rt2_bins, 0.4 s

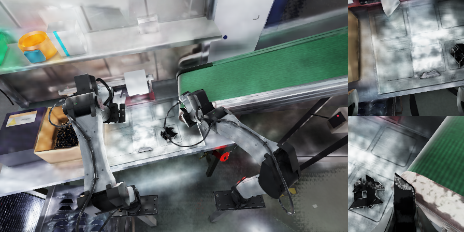R 344 -28 192, 61 31 -73, 54 -83 10, 20. L 270 279 311, 46 2 -89, 3 -100 -1, 98. Camera -150 43 917, 55 -1 -83, -5 -100 -2

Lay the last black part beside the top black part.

0 109 185 64 137 141 157 222 128 128 128 128 128 128 0
